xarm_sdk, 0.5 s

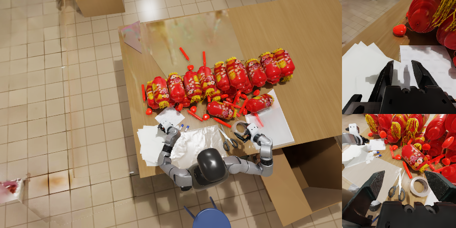R 165 -277 234, 73 32 -60, 38 -93 -4, 82. L 388 151 47, 69 34 -64, 44 -90 -1, 39. Camera 46 196 1346, 28 -9 -95, -30 -95 0
right.set_servo_cartesian([165.3, -277.3, 234.1, -176.4, -53.0, 19.2])
right.set_gripper_position(850)
left.set_servo_cartesian([387.9, 151.3, 46.7, -179.0, -50.3, 25.1])
left.set_gripper_position(399)

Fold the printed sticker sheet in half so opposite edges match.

right.set_servo_cartesian([165.3, -277.2, 234.2, -176.5, -52.9, 19.2])
left.set_servo_cartesian([387.4, 148.7, 33.0, -179.1, -49.9, 25.1])
left.set_gripper_position(386)
